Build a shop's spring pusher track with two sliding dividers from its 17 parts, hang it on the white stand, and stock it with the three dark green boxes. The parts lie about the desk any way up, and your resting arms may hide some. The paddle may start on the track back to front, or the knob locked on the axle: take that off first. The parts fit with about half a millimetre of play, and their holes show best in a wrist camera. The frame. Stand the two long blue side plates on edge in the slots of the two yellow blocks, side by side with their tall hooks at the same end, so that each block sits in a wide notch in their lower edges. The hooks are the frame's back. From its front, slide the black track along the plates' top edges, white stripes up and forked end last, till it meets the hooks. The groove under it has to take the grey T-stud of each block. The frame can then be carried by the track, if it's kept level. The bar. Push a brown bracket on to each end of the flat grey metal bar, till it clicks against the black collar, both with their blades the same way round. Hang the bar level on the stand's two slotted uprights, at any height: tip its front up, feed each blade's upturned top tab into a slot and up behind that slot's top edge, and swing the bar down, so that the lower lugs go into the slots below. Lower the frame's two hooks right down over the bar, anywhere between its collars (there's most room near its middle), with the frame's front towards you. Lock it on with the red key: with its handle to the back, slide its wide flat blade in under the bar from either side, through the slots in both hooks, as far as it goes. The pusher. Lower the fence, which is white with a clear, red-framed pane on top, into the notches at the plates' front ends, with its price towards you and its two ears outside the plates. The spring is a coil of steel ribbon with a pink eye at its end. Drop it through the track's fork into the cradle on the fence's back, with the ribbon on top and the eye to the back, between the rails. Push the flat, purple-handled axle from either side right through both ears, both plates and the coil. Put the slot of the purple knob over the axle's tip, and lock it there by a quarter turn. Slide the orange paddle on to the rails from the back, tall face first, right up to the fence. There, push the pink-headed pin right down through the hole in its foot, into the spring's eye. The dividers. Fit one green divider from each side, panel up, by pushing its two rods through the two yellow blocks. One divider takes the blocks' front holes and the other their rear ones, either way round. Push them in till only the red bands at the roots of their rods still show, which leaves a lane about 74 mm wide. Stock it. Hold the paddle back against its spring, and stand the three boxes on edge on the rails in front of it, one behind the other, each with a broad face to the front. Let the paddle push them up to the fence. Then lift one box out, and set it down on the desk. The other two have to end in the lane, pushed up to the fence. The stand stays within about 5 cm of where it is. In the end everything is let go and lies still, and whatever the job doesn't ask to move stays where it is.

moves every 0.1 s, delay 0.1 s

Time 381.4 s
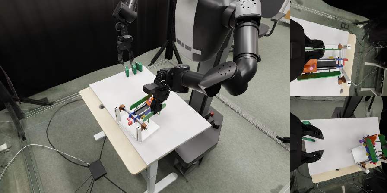C544 R470694525510597476410499457049e496581600 L514709426478596480432499573003e581610381

L497500504
L499500502
hold
hold
L498500502
L496500504
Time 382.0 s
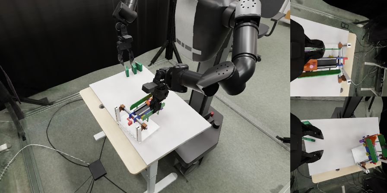C544 R470694525510597476410499457049e496581600 L513709427478596481432499573003e579611382

L495500506501499500497
L494500506
L494500506
L495500506
L495500506
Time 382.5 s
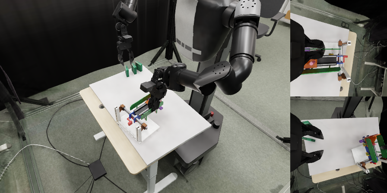C544 R470694525510597476410499457049e496581600 L510709430478596481431499573003e576612384

L495500506e490496503
L495500506e490496503
L494500505
L494500505
L495500505
